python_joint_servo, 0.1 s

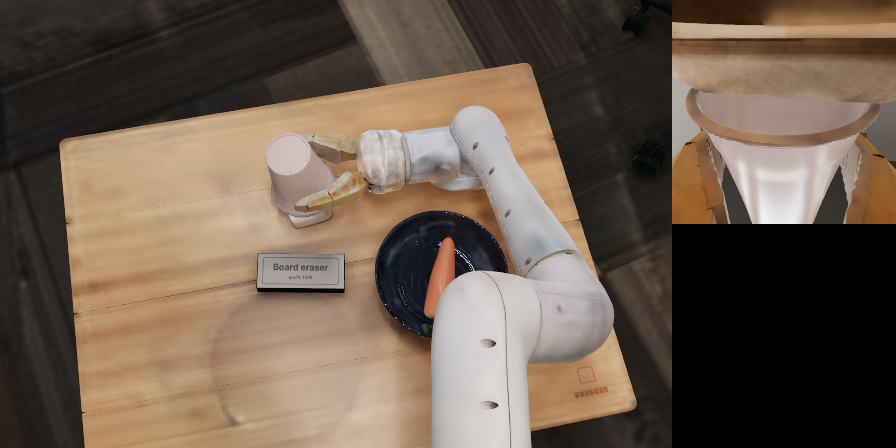R joints 8 84 28 36 64 83 67, 656 155 75, -32 95 4, -95 -32 0, 95. Camera 158 16 1253, 34 5 -94, 15 -99 0
arm.servo_j([0.134, 1.466, 0.481, 0.626, 1.118, 1.455, 1.163])
arm.gripper.move(0.095)

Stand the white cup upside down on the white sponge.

arm.servo_j([0.144, 1.473, 0.455, 0.623, 1.132, 1.463, 1.156])
arm.gripper.move(0.122)
